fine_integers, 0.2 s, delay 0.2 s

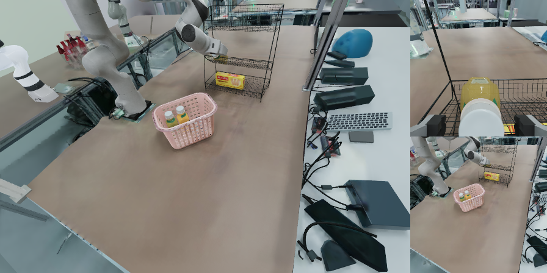R 429 372 250, 6 79 -62, 100 -9 -2, 64. Camera 855 -548 655, -36 56 -75, 90 42 -12
42920,37158,24960,-17647,-16047,-8439,6408

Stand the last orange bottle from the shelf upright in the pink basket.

43042,37476,24752,-17537,-16128,-8564,6370
